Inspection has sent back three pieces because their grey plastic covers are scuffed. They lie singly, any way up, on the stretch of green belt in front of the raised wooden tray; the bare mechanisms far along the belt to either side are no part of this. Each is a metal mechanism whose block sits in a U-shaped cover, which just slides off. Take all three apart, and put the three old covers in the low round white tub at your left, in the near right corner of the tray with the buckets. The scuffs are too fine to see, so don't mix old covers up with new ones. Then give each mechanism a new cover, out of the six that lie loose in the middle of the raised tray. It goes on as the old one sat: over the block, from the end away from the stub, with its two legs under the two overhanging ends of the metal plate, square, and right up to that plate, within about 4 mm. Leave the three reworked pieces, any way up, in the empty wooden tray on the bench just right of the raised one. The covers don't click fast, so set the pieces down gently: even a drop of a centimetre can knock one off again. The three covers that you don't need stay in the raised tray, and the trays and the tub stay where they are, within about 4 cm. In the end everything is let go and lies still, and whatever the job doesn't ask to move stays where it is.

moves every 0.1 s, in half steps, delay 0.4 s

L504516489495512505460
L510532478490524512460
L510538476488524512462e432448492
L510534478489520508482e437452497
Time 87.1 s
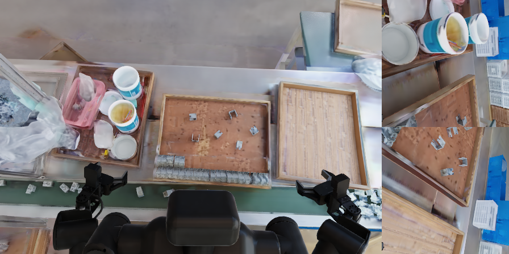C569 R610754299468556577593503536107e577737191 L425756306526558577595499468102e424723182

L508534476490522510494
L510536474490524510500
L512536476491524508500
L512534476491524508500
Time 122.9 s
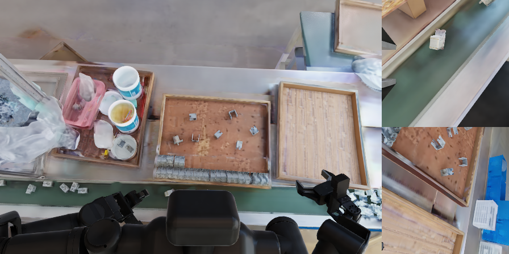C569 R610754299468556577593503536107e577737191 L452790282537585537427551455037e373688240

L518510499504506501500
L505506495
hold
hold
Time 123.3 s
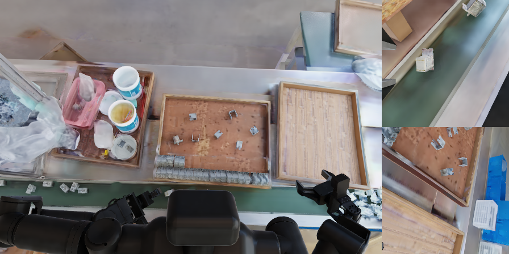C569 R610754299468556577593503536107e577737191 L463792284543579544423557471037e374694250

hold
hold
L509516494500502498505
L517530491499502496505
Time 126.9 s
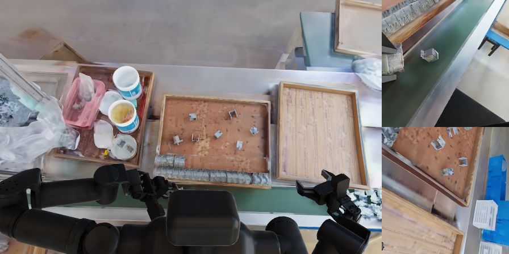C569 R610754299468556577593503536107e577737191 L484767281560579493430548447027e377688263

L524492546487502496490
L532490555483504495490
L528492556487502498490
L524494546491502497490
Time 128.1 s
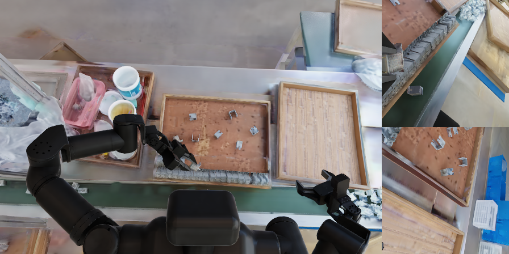C569 R610754299468556577593503536107e577737191 L501758307566567467431536437027e396688292

L544536541494500499490
L560548554494500499490
L543558537
L520562519
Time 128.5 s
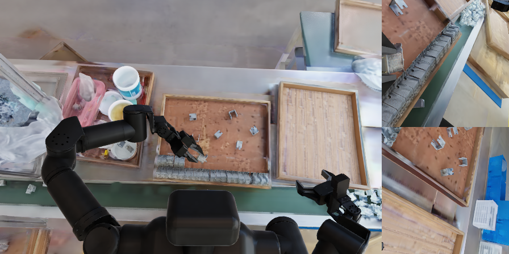C569 R610754299468556577593503536107e577737191 L510761317567565463431533435027e408693300

L505556505
L502544498
L500524498
L500510498
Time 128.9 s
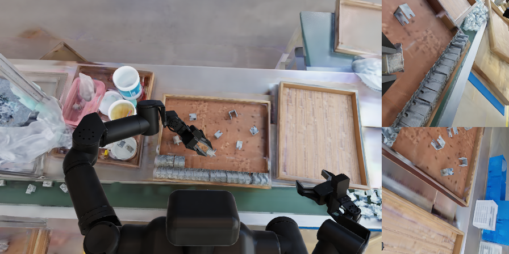C569 R610754299468556577593503536107e577737191 L517771324567564462431533435027e417699304

hold
hold
hold
hold
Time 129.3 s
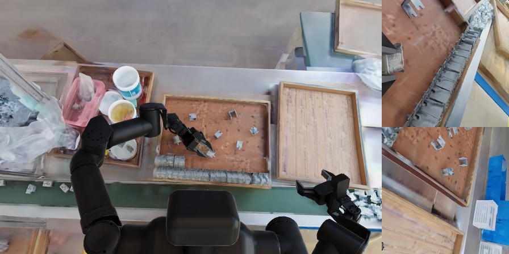C569 R610754299468556577593503536107e577737191 L517776324567564462432532435027e420703304

hold
hold
L500502498500500500519
L500502500500500500519
L500500500500500500516
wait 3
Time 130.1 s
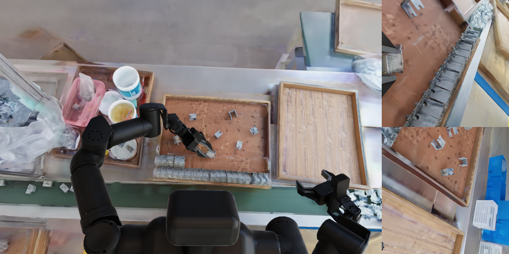C569 R610754299468556577593503536107e577737191 L517776324567564461432532435042e421703304

hold
L500476500
L500452498
L493438485504516499500
L489438470508532499500
L483446452515550495500
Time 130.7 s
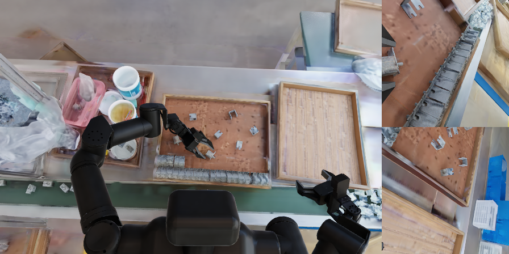C569 R610754299468556577593503536107e577737191 L517774323567564461432532434044e420701305

L479456439519562495500
L485470452515548495500
L491478471511532494500
L489484463515532493500
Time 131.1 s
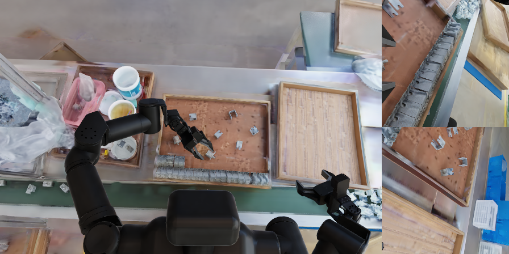C569 R610754299468556577593503536107e577737191 L514763314554566448416537459044e419697306

L490486455519534491500
L494488454517528491500
L493496461515518491500
L496502452517514491500
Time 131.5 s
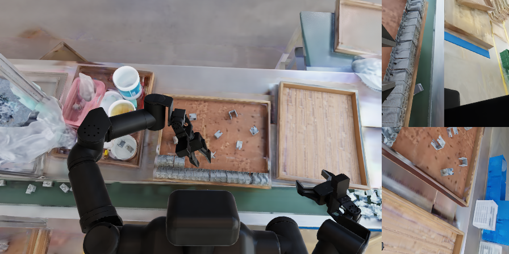C569 R610754299468556577593503536107e577737191 L511760307543570443411542484044e421694307

L496508444521512490500
L499504449519508491500
L501502459513502492500
L504506455515494493500
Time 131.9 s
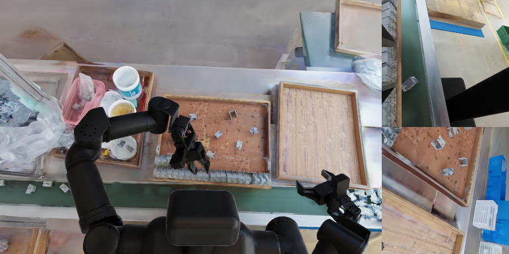C569 R610754299468556577593503536107e577737191 L509760296538575446413548506044e417693306

L505512446519488495500
L507510448516484497500
L508512456510482500500
L511526470511478504500
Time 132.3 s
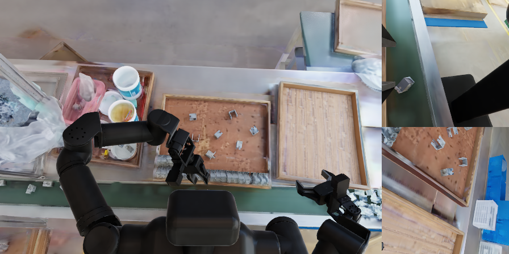C569 R610754299468556577593503536107e577737191 L509762288541579456415551512044e411693303

L511538480510474508500
L511544484508472513500
L514548487509472517500
L514546485507472519500
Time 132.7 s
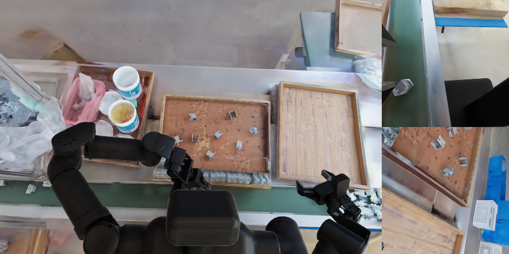C569 R610754299468556577593503536107e577737191 L512767281547585474413549503044e406697299

L513544483505472519500
L515542483504474522500
L515542483502474524500
L519550482504464534500
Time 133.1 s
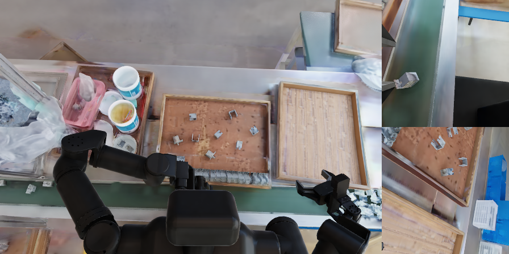C569 R610754299468556577593503536107e577737191 L514776281540591489409539488044e411703299

L521562480504456546500
L522550476500468535500
L518534485500478522500
L506518497500488512500
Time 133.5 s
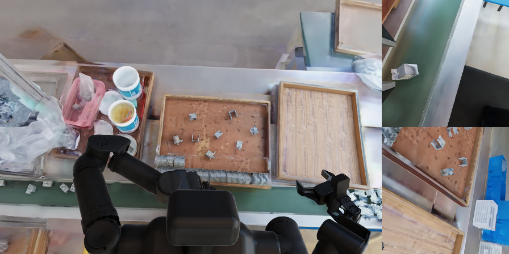C569 R610754299468556577593503536107e577737191 L516785280522598501408521466044e427713301

L504506497
hold
hold
hold
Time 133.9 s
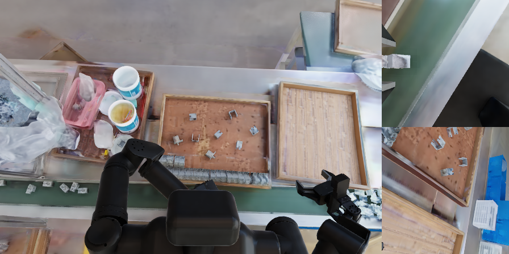C569 R610754299468556577593503536107e577737191 L520792277503600504413504450044e447720301

L506524497500500502495
L511548494500498502495
L509556494
L504554497
L500546502e485534474
L498540502e483532473
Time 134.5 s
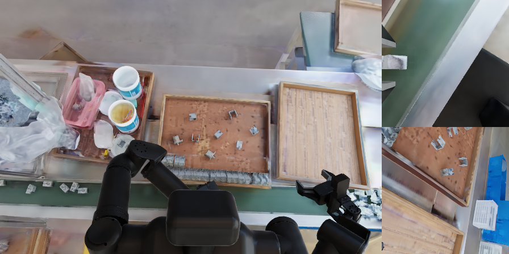C569 R610754299468556577593503536107e577737191 L521799276502600504414503449040e448723299

L498524498
L502506500
L505498503
L505498503
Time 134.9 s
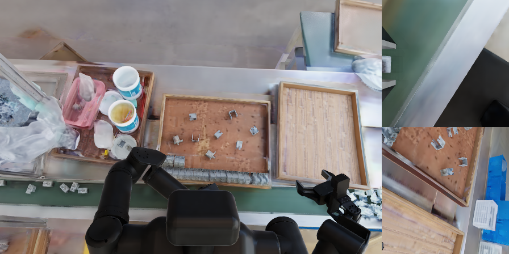C569 R610754299468556577593503536107e577737191 L521807276501600504414503449040e448727295

L504498501
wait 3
L500500500500500500495
L500500500500500500495
L500500500500500500494
L500500500500500500494
L500500500500500500494
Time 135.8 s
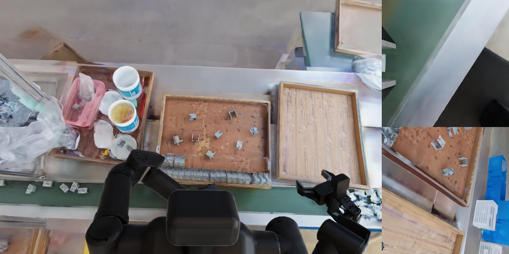C569 R610754299468556577593503536107e577737191 L521808277501600504414503449037e447729294

L500500500500500500494
L500500500500500500494
L500500500500500500494
L500500500500500500494
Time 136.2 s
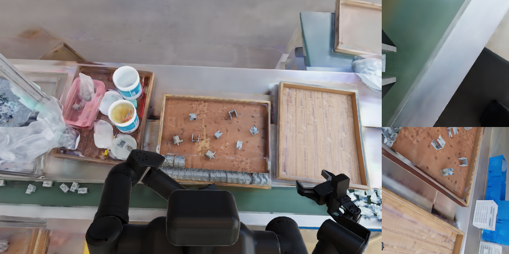C569 R610754299468556577593503536107e577737191 L521808277501600504414503449029e447729294

L500500500500500500494
L500500500500500500494
L500500500500500500494
L500500500500500500495
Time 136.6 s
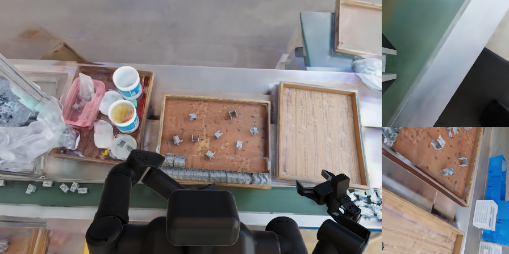C569 R610754299468556577593503536107e577737191 L521808277501600504414503449022e447729294

L500500500500500500495
L506488491500500500507
L513476479
L514472473
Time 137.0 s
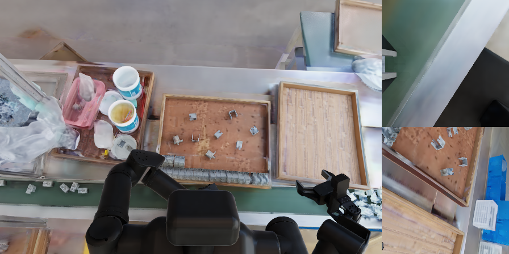C569 R610754299468556577593503536107e577737191 L521808277501600504414503449021e448729294

L510476478
L506486487e503508493
L501496496e495510493
L497504496
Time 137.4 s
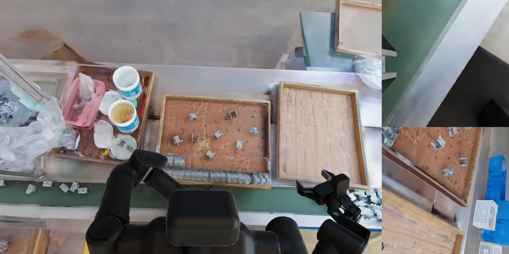C569 R610754299468556577593503536107e577737191 L524803273502600504414503449021e450729294

hold
hold
hold
L490480500
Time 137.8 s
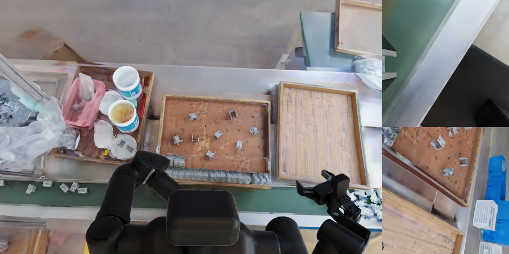C569 R610754299468556577593503536107e577737191 L524802272502600504414504449021e451729294

L482460501500502500500
L450464507502506498500
L416478509503510495500e406482510
L398488508502512498500e385476504
L395490504500512500500
L420490508502508498500
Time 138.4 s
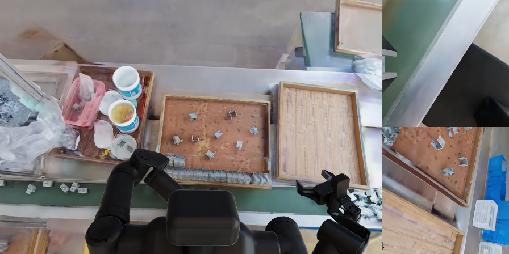C569 R610754299468556577593503536107e577737191 L517796272503600504413505452021e442726296

L442492504502506498500
L444492504502506498500
L434492506502508498500
L424492507502508498500
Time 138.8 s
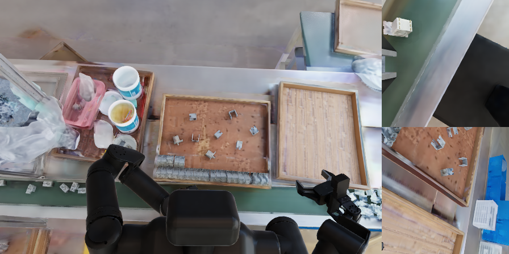C569 R610754299468556577593503536107e577737191 L499795274505600505410507458021e424720296

L420492506502508500500
L436492505502506500500
L452492504502504500500
L438492507502506498500
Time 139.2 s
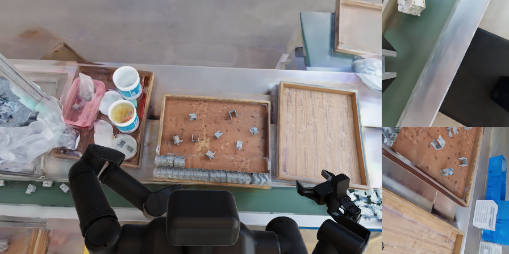C569 R610754299468556577593503536107e577737191 L487794274507600505408509463021e410714293

L418490506502510498500
L422490510502506500500
L441492509502504500500
L445492508502506498500
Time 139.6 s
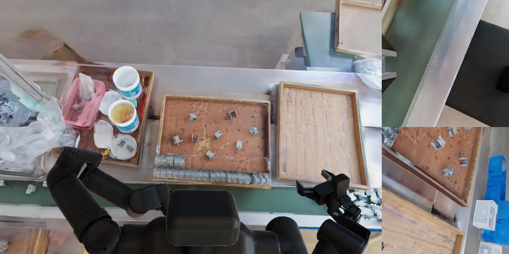C569 R610754299468556577593503536107e577737191 L475792275509599506406510468021e396704286

L441492509502506498500
L435494512504504499500
L433494512504504499500
L444494514502504500500
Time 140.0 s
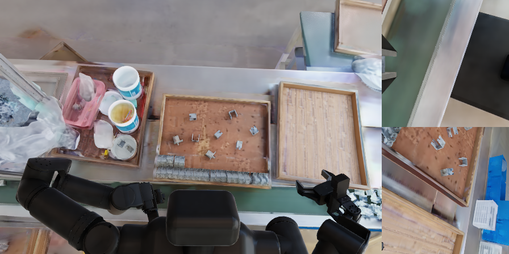C569 R610754299468556577593503536107e577737191 L459791276511599505404512474021e381693270

L456494518
L456490540504506497500
L448486564506508497500
L456484571508506499500
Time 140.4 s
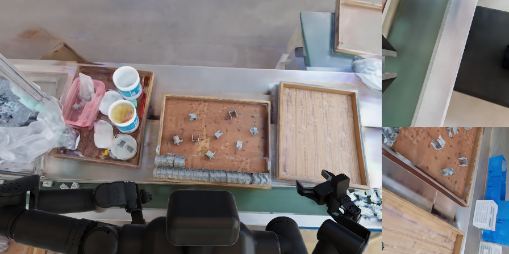C569 R610754299468556577593503536107e577737191 L447790277512599505403512478021e374688253

L472488558506504499500
L474488561504506497500
L470486570504508497500
L462484584504508499500
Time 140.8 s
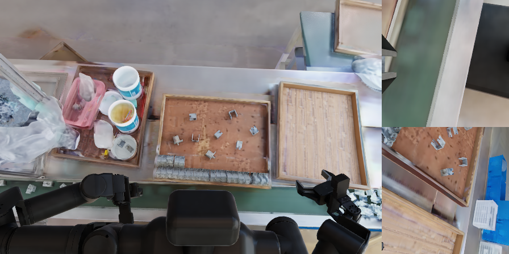C569 R610754299468556577593503536107e577737191 L439787286514599507402515484021e373687246

L460482586504508499500
L470484572506506499500
L478490551
L475490555502506500500
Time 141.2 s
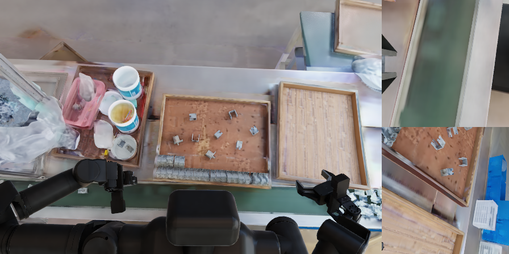C569 R610754299468556577593503536107e577737191 L434785297516598506402517489021e373686250

L469484575504510499500
L458480595506510499500
L453480600506510499500
L464498582504508499500e528472566
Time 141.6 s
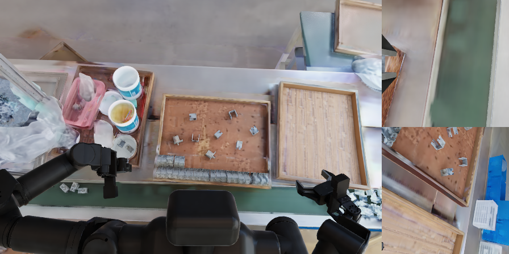C569 R610754299468556577593503536107e577737191 L427783312518598507402518495021e375682259

L476518559502506500500e527482558
L484538527
L497546509
L504544499
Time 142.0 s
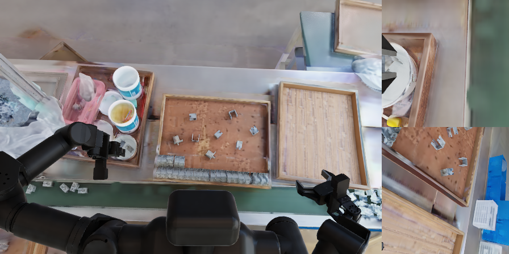C569 R610754299468556577593503536107e577737191 L420781329521597509402521502021e379679270

L502540498
L500524498
L500510498
hold
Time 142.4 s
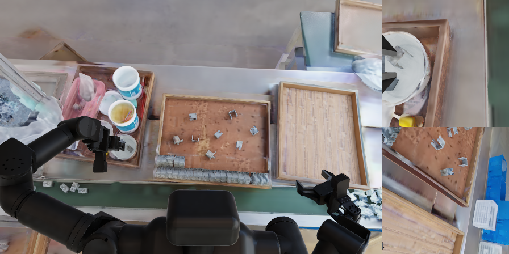C569 R610754299468556577593503536107e577737191 L420788332520598509402520503021e382679276

hold
hold
L500500500502500500517
L500500500500500500517
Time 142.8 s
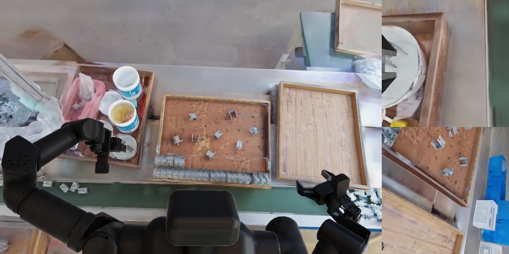C569 R610754299468556577593503536107e577737191 L420791331520598509402520503021e383680278

L502500498500500500512
hold
hold
hold
hold
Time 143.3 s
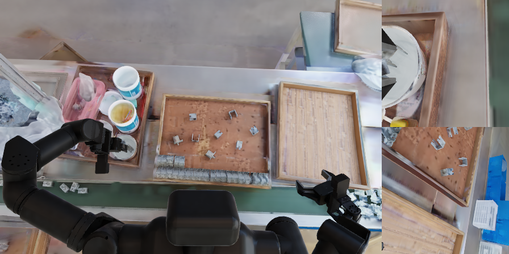C569 R610754299468556577593503536107e577737191 L420791331520598509402520503037e383680278

L498484500
L496468499
L496452499
L498442500
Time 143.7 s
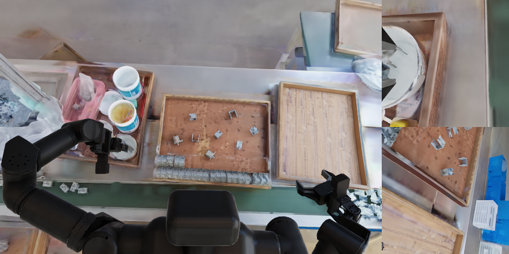C569 R610754299468556577593503536107e577737191 L419791331520598509402520503037e382679277

L501452504
L501466504
L500484502
L502494502
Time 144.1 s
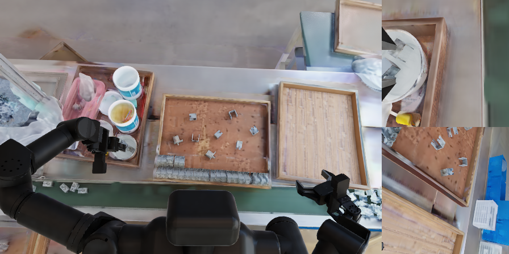C569 R610754299468556577593503536107e577737191 L418783330519598509402519502037e381678274

L502498500
hold
hold
hold
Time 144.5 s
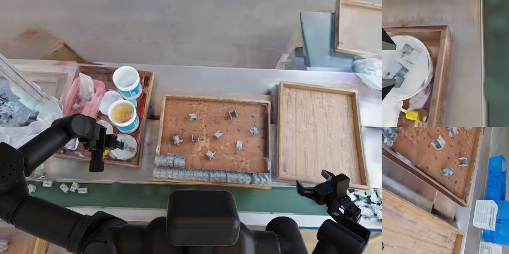C569 R610754299468556577593503536107e577736190 L418779331520598509402520503037e380676272

R481502495502486487460
R462506491502472475460
R435512479502456463460e528442442
R418514474504444455470e541424436
R426518472500450464483
R441516478500462476492
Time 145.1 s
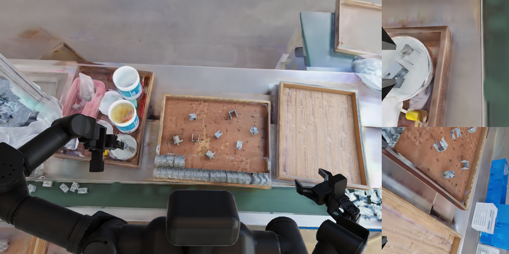C569 R604754298466559573587490549072e579732186 L418779331520598509402520503037e380676272

R454510484503470481500
R461508485501476484500e531458482
R452510480505468481500e539450481
R438516472504458477500
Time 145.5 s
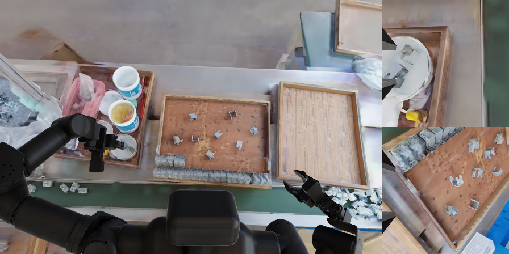C569 R592756294460566563564471571049e584723179 L418779331520598509402520503037e380676272

R451518474503468481500
R464510482504478489500
R459514475504474489500
R447520467505466485500
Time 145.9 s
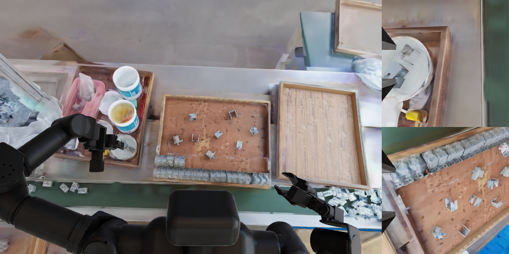C569 R582758291456570556540460582049e589716176 L418779331520598509402520503037e380676272

R454518470504470487500
R466514478503478491500
R457516473506476491500
R441520464508468488500
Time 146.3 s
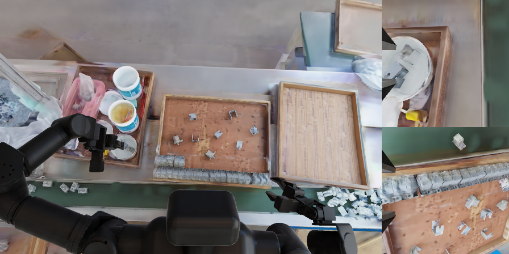C569 R573761286453573549518453587049e591712175 L418779331520598509402520503037e380676272

R443518463505472491500
R450516470505476493500
R453516474505478495500
R451518474503478495500
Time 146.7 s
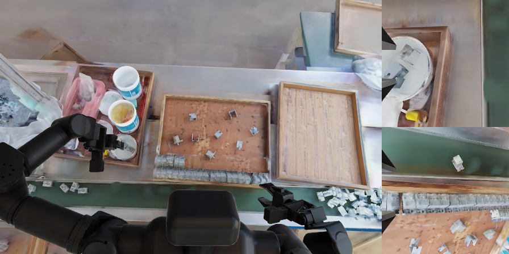C569 R563765279450576542494449586049e593709174 L418779331520598509402520503037e380676272

R452524480505480495500
R451526486506480497500
R457530496504484497500
R462530505504486497500
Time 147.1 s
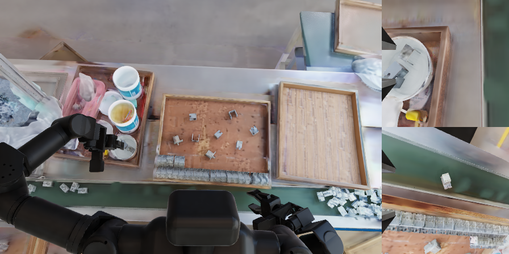C569 R555769274448577537480447582049e593708174 L418779331520598509402520503037e380676272

R461534507504488499500
R457538508504488499500
R457538508502490500500
R459536509504490499500
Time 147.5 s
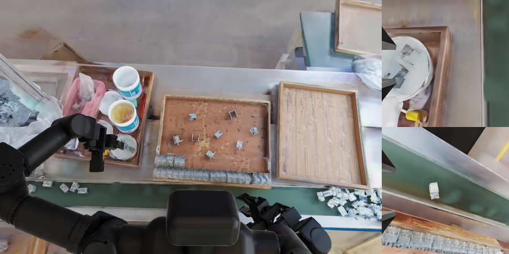C569 R545776273446578532467445577049e594713177 L418779331520598509402520503037e380676272

R449546511504492499500
R437558513502492500500
R445546512
R461530509502498502500
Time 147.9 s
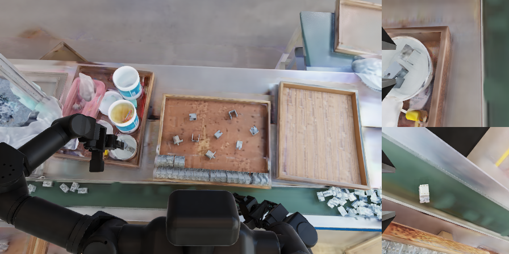C569 R538783274445578530461444573049e593720181 L418779331520598509402520503037e380676272

R481514505
R494504503e505504507
hold
hold
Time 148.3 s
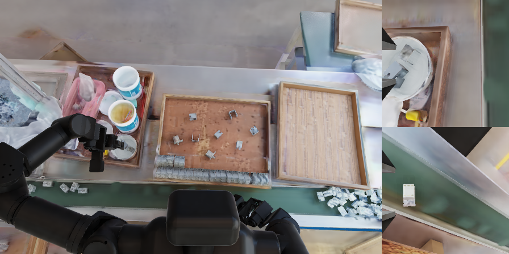C569 R528793276444578529458443571049e590727186 L418779331520598509402520503037e380676272

hold
hold
R483506493502502500495
R467514486504504497495
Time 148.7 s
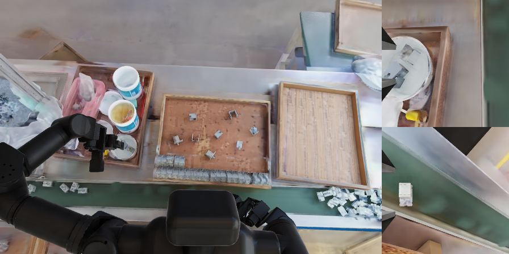C569 R528794276444578529458443571049e589727186 L418779331520598509402520503037e380676272

R466524494
R475532508
R484536523
R484536525
R488532522
